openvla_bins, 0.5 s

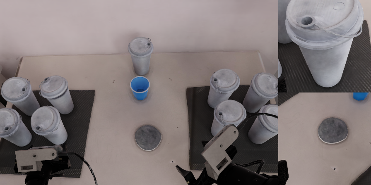R 139 166 659, -50 -14 86, 75 -58 33, 94. L -268 167 769, -5 -51 86, 100 -8 1, 94. Camera 848, -3 -51 -86

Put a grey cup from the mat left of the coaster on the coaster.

124 128 128 127 128 123 255 127 128 128 128 128 128 255
